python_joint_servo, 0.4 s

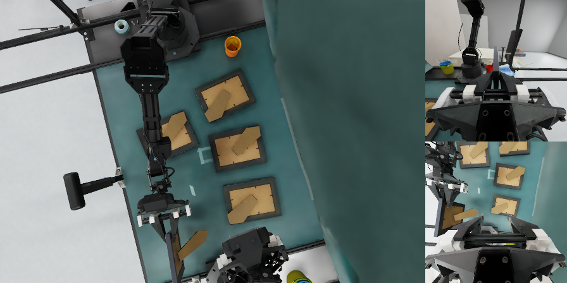R joints -19 -33 21 7 82 -25, 59 -225 300, -3 35 -94, 99 11 1, 65. L joints -16 39 -8 -23 -35 17, -149 -214 197, -6 -100 3, -100 6 5, 13. Camera 36 2 940, 1 4 -100, 97 -26 0
right.servo_j([-0.326, -0.576, 0.374, 0.127, 1.439, -0.436])
right.gripper.move(0.065)
left.servo_j([-0.277, 0.678, -0.145, -0.401, -0.608, 0.292])
left.gripper.move(0.013)

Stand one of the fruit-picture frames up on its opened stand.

right.servo_j([-0.531, -0.554, 0.443, 0.149, 1.389, -0.522])
left.servo_j([-0.359, 0.676, -0.165, -0.726, -0.446, 0.306])
left.gripper.move(0.000)
